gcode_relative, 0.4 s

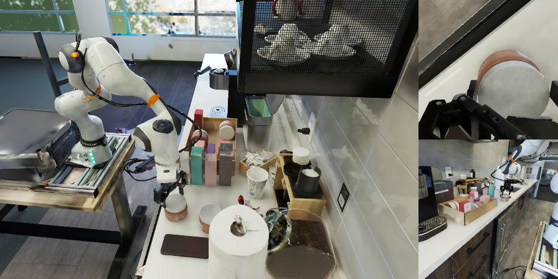R 496 -367 66, 1 1 -100, 58 81 1, 87. Camera 729 -1108 862, -10 83 -55, 99 12 0

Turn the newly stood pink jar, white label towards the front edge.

G91 G1 X0.0 Y0.6 Z-0.1 A0.0 B0.0 C0.0 S87.3
